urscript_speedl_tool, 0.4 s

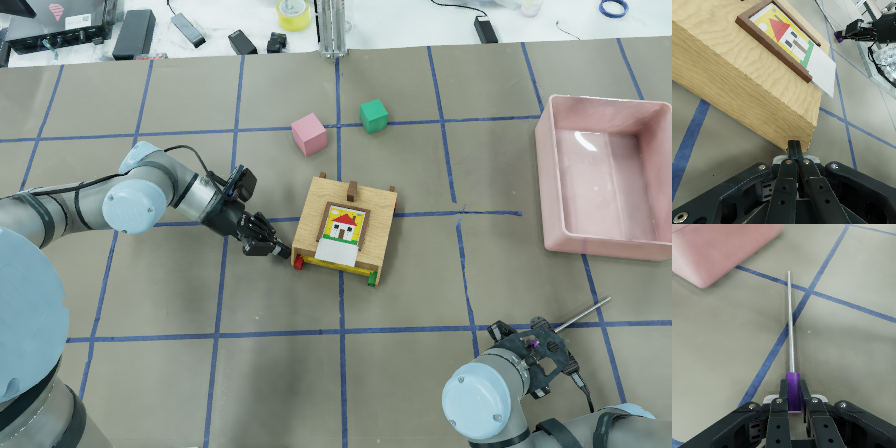R 310 782 100, 55 78 30, 48 0 -88, 15. L -133 767 286, 75 57 -33, 8 -58 -81, 0. Camera 801, -4 91 41, 100 4 0

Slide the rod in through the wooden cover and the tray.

speedl(in_tool([0.059, -0.004, -0.073, 0.00, 0.00, 0.00]), a=5) # right
rq_move(255) # right
speedl(in_tool([0.000, 0.000, 0.000, 0.00, 0.00, 0.00]), a=5) # left
rq_move(255) # left
